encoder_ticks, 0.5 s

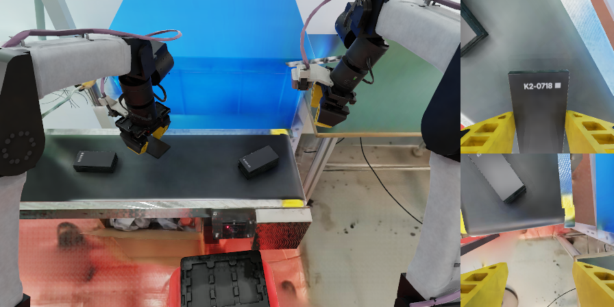R joints 4 123 111 -76 -18 -80, 420 -233 131, 2 31 -95, 99 -11 -2, 59. L joints -23 126 103 -66 -4 -77, 397 157 62, 3 6 -100, 81 -58 -1, 43. Camera -53 -5 577, 62 -4 -78, -4 -100 3
2089,3442,3315,1179,1847,1140,59,1791,3483,3219,1293,2005,1174,43

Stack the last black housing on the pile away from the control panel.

2089,3442,3315,1179,1847,1140,58,1859,3381,3140,1282,1961,959,33
